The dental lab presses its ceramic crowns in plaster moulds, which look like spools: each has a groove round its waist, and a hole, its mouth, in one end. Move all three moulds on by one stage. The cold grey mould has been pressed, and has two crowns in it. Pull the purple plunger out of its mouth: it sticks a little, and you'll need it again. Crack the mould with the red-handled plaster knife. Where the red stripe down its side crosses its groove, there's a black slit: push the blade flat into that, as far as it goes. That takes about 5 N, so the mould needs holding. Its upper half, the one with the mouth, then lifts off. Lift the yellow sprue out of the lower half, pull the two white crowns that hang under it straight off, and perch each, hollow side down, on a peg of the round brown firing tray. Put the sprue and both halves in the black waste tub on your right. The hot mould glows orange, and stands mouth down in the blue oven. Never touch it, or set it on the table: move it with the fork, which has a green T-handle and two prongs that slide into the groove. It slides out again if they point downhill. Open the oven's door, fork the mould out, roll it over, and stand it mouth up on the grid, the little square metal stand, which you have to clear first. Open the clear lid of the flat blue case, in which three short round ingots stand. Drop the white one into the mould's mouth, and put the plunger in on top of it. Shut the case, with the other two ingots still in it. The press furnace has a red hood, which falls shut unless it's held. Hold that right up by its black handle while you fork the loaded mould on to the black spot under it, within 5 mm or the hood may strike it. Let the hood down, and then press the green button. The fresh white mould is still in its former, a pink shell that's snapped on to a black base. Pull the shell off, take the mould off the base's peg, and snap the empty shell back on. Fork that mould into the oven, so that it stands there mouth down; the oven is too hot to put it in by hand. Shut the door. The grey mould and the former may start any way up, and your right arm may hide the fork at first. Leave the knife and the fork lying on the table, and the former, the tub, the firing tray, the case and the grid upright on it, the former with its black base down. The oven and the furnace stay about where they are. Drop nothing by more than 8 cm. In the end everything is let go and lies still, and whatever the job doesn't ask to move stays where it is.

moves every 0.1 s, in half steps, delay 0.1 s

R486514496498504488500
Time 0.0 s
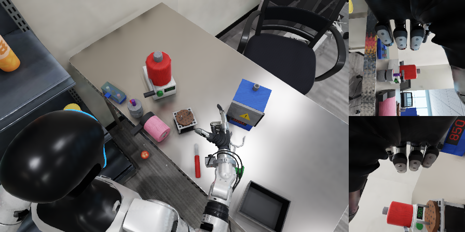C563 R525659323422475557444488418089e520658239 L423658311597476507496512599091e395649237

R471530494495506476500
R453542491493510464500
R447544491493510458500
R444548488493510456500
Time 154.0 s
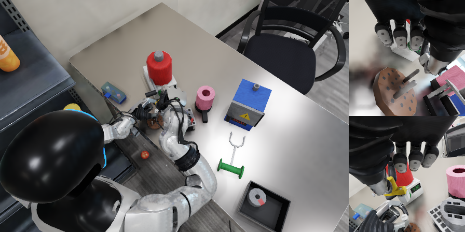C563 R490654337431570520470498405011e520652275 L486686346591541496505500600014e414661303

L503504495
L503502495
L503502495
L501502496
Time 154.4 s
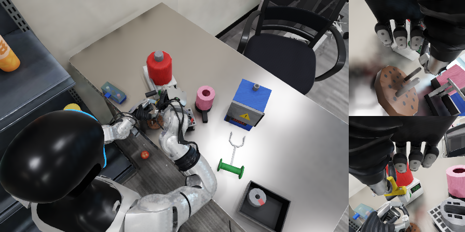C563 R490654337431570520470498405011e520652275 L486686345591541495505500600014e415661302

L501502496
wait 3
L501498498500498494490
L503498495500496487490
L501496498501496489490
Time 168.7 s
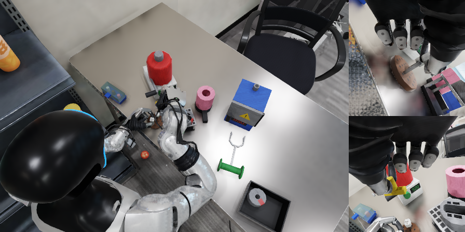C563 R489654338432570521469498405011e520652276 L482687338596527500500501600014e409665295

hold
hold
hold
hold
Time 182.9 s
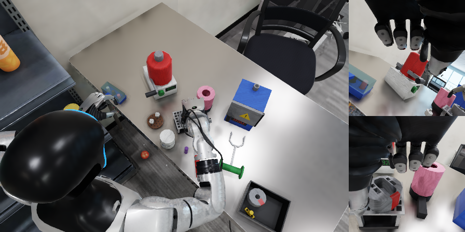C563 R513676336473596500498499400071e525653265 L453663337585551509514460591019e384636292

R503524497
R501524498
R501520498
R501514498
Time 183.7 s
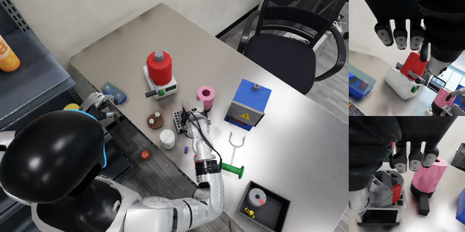C563 R513680336473596499498499400071e525654264 L453663337585551509514460591019e384636292

hold
R501502498500500500464
R500502500500500500464
R500500500500500500483
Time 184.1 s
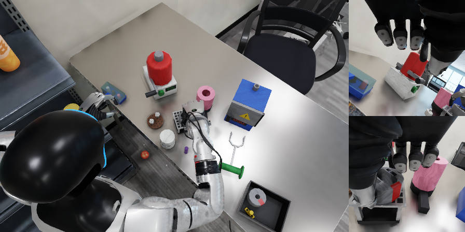C563 R513680335473596499498499400050e525654264 L453663337585551509514460591019e384636292

R500500500500500500488
R500498500500500500488
R500500500500500500488
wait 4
R500480500
R500464500
R517454480501508502490
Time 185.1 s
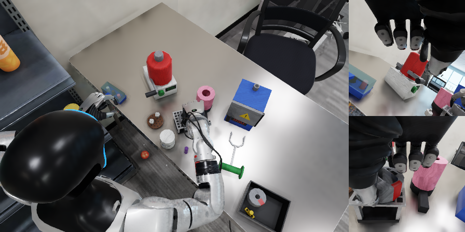C563 R513679335474597498498497400050e525654263 L453663337585551509514460591019e384636292

R536454460502518501490
R534466460502518501490
R537474457504518501490
R544484451505522503490
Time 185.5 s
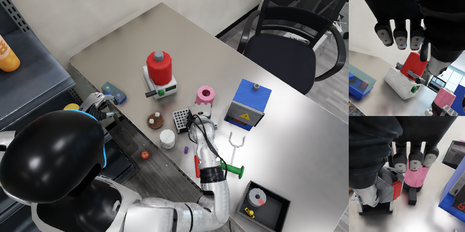C563 R519673328474596500489497401050e527653257 L453663337585551509514460591019e384636292

R555488439504526501490
R537486464504518501490
R539484463506518500490
R545488455504522501490
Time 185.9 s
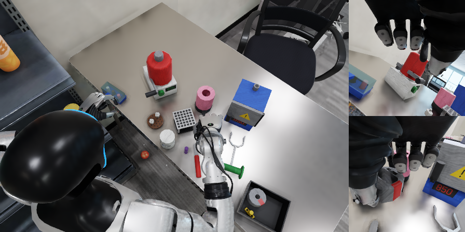C563 R526673320473596504477497403050e528652248 L453663337585551509514460591019e384636292

R555490439502526499490
R539486463504518499490
R541486462506518498490
R546490452504522499490
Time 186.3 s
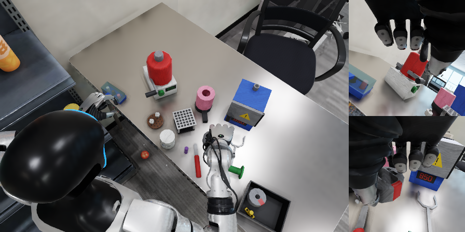C563 R533673311474596507465498406050e527651239 L453663337585551509514460591019e384636292

R556492437504528499490
R540488460504518499490
R542488460506518498490
R546492452504522499490
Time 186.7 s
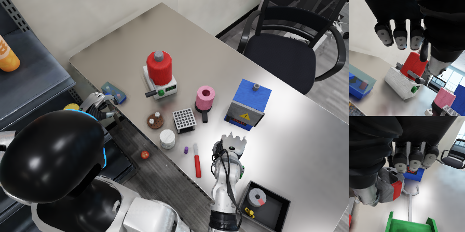C563 R540672303475596511454498411050e525649232 L453663337585551509514460591019e384636292

R558494436502528499490
R540492459502518499490
R541492456502518499490
R548496445502522499490
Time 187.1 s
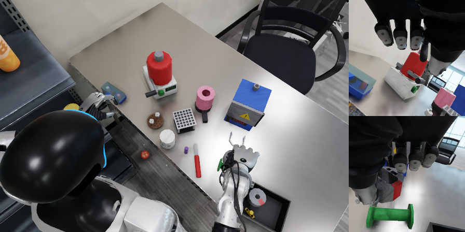C563 R547671294477596514444499417050e523648226 L453663337585551509514460591019e384636292

R559498432500528500490
R544496453502520499490
R544496453502520499490
R549498443500524500490
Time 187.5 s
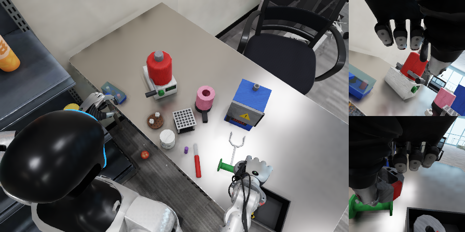C563 R555671286479596518434500425050e521646222 L453663337585551509514460591019e384636292

R559500427498530501490
R543498449500522500490
R542498447500520500490
R548498439500524500490
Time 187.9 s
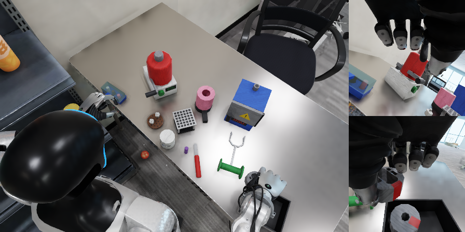C563 R562671278481596520425499433050e519645219 L453663337585551509514460591019e384636292

R559498425500530500490
R542496445500522500490
R544502445500520500490
R548508437500524500490
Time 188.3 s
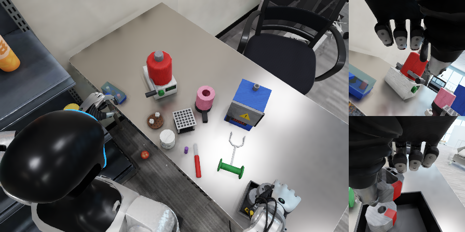C563 R570671269483596523418499443050e518644217 L453663337585551509514460591019e384636292

R552510430498526499490
R539526444498520499490
R529542458498514499490
R516538472498508499490
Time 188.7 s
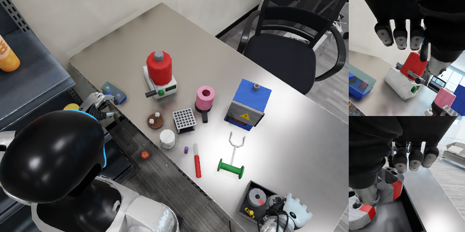C563 R576675262486596526412500453050e518644217 L453663337585551509514460591019e384636292

R508540479496506499490
R504538484
R504540484
R504528484
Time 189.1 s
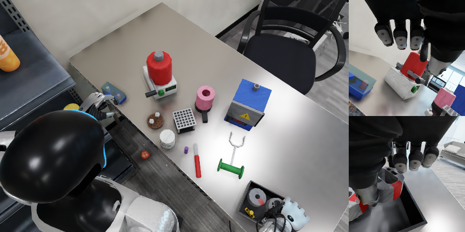C563 R577681261487596526411500454050e518646218 L453663337585551509514460591019e384636292

R504524484
R502522487
R502522485
R502520485
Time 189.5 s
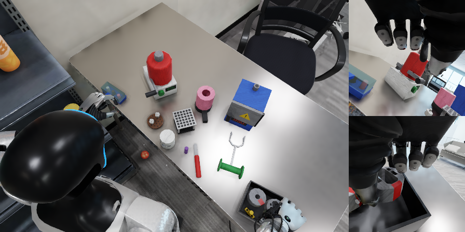C563 R577685261487596526411500454050e517647219 L453663337585551509514460591019e384636292

R502520485
R502520487
R502518485
R502510485
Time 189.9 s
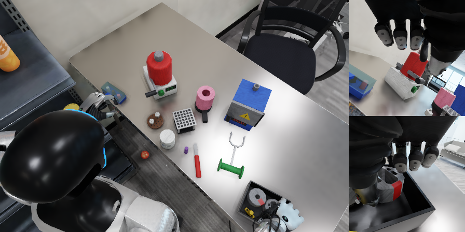C563 R577688261487596525411500454050e517648220 L453663337585551509514460591019e384636292

R502506485
R502502487
R502502487
R502502487
R502502487
R500502487
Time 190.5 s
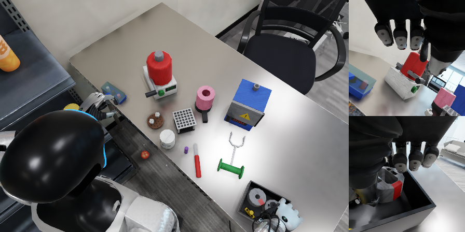C563 R577689260487596525411500454050e517648220 L453663337585551509514460591019e384636292

R501500489
R501500496
hold
hold
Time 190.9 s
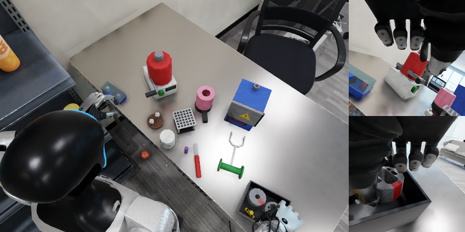C563 R577689259487596524411499455050e517648220 L453663337585551509514460591019e384636292

hold
R502498499500500500514
R500500500500500500513
R500500500500500500508
hold
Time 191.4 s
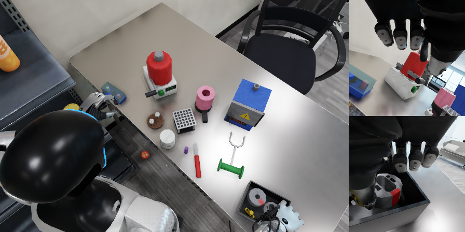C563 R577689259487596524411499455057e517648220 L453663337585551509514460591019e384636292

hold
hold
R500480500
R500462500
R489448524511502503500
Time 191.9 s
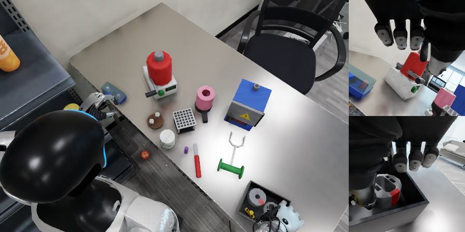C563 R577687258487597523411499455057e517648219 L453663337585551509514460591019e384636292

R480444552523506506500
R472456571532510509496
R467470577535512510500
R473484561528510508500
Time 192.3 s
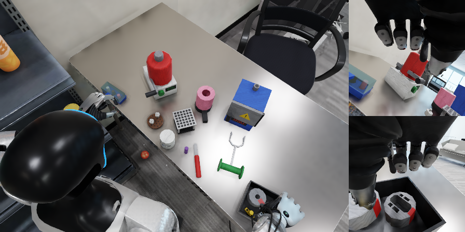C563 R574679268485591538409502460057e516650220 L453663337585551509514460591019e384636292

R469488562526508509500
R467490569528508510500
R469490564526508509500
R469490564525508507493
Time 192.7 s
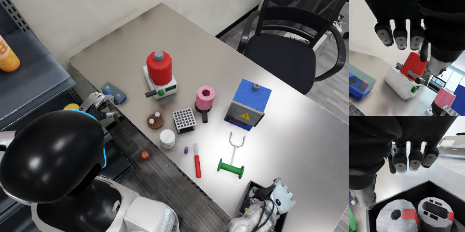C563 R569677279484582554406504466057e514656225 L453663337585551509514460591019e384636292

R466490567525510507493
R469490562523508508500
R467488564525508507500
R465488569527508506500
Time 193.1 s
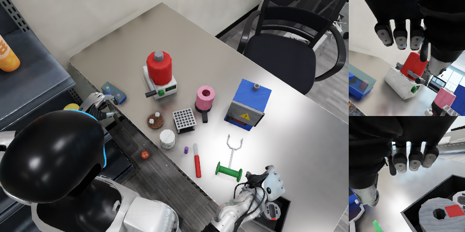C563 R565675289484573567404504473050e512661231 L453663337585551509514460591019e384636292

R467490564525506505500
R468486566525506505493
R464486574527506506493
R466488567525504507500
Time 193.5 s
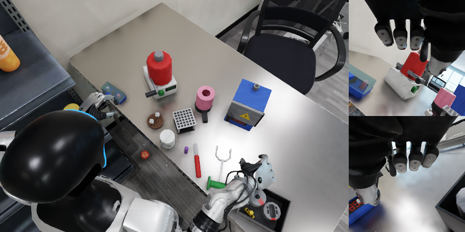C563 R560674300486560579402503480043e509665239 L453663337585551509514460591019e384636292

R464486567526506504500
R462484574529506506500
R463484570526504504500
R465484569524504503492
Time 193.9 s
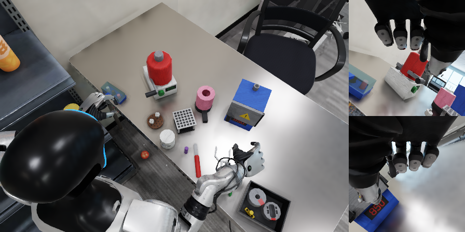C563 R556672310489546588401502486043e504668248 L453663337585551509514460591019e384636292

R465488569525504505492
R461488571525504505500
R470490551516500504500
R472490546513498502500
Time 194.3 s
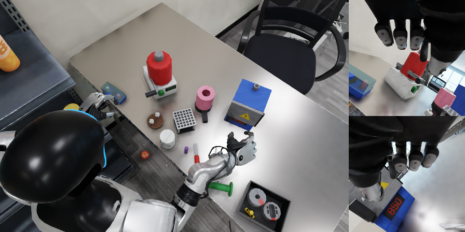C563 R553671318493535594400500493035e500669255 L453663337585551509514460591019e384636292

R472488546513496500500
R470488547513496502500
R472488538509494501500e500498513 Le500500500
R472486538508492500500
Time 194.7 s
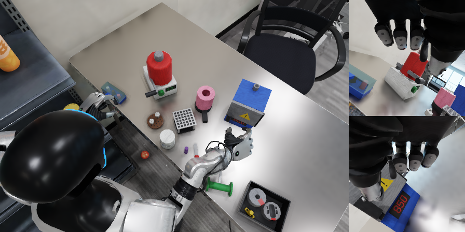C563 R552671322496530595400500496035e499669258 L453663337585551509514460591019e384636292

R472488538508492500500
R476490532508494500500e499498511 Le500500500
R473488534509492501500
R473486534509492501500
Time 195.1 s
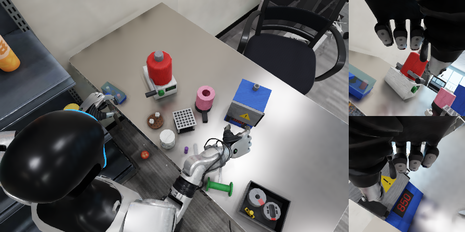C563 R551671324496528596400499496035e499669259 L453663337585551509514460591019e384636292

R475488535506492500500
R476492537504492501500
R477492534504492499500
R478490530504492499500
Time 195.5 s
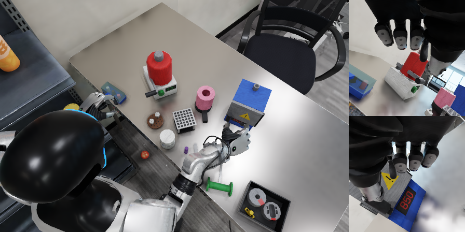C563 R551671326497527596400499497035e499669260 L453663338585551509514460591019e384636292

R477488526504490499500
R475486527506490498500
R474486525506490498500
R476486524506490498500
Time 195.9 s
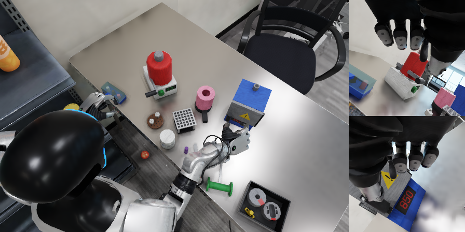C563 R550671327496527596400499496035e499669260 L453663338585551509514460591019e384636292

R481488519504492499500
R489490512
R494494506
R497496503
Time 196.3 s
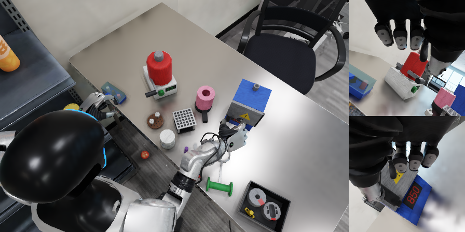C563 R548670329493526596400499493035e499669261 L453663338585551509514460591019e384636292

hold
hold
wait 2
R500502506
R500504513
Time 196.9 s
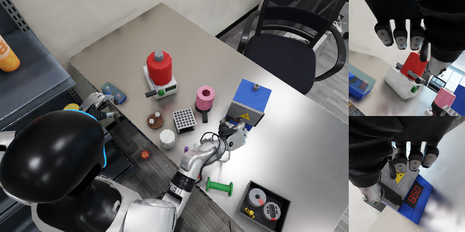C563 R548669329493525597400500493035e499669262 L453663338585551509514460591019e384636292

R501506516
R500510515498498501500
R500510515
R502510514
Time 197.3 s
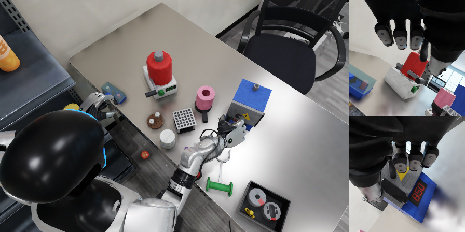C563 R547670332492525596400499491035e499668263 L453663338585551509514460591019e384636292

R505506511
R506506505
R504504501
R506502498
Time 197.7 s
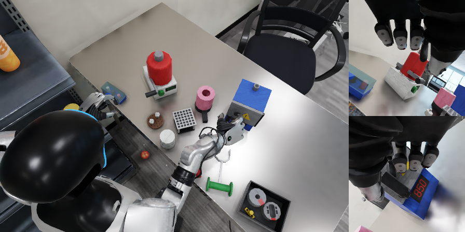C563 R547671334491525596400499491035e499668264 L453663338585551509514460591019e384636292

R506502498
R506502498
R504502499
hold
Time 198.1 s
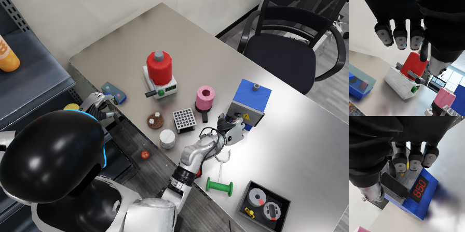C563 R547671334491525596400499491035e500668264 L453663338585551509514460591019e384636292

hold
R500498500500500500475
R500498500500500500475
R500500500500500500490
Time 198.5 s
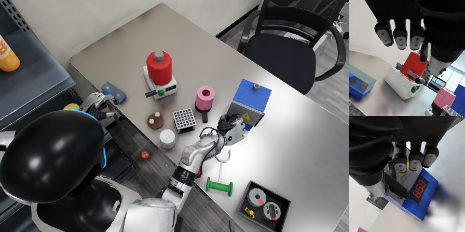C563 R547671334492525596400499491016e500668264 L453663338585551509514460591019e384636292

hold
hold
hold
R500500500500500500505
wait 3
R499500484500492500500
R498500465500484500500
R500498452500480500500
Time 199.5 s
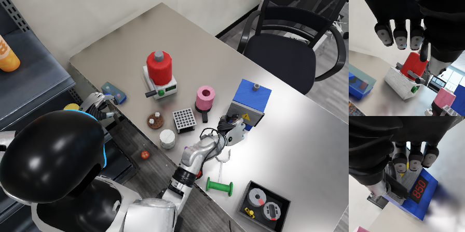C563 R547671332487525596401500487016e500668261 L453663338585551509514460591019e384636292

R503498449500480500500
R509498449500480500500
R516498449500480500500
R520498450501482502500
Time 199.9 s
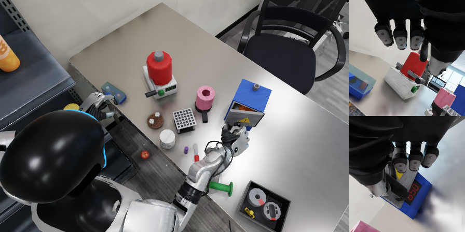C563 R548671324475526593403500474016e503669252 L453663338585551509514460591019e384636292

R526498448502484501500
R533498450502484501500
R535500451502484499500
R541498456502486501500
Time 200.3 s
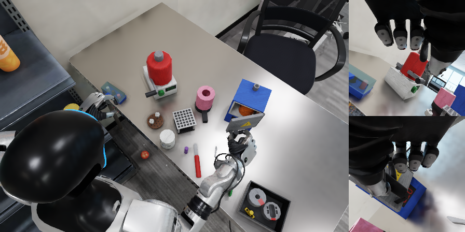C563 R552671316464526590407500463016e508667245 L453663338585551509514460591019e384636292

R547498454502488501500
R552500457501490502500
R552500459501488502500
R539500469501494502500
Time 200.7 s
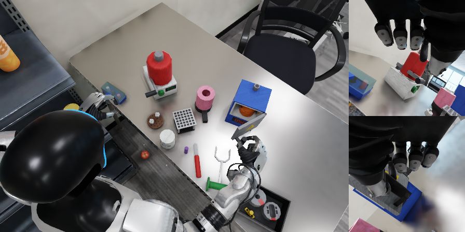C563 R558671311455526586411500454016e513664242 L453663338585551509514460591019e384636292

R538500474502496501500
R535500479502496501500
R539500478501496502500
R532500482
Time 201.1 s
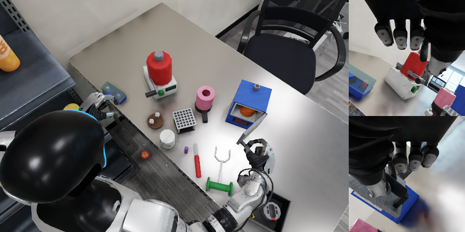C563 R563671309450525583414500449016e518661242 L453663338585551509514460591019e384636292

R526500484501500502500
R526500484
R529500485501500502500
R528500487
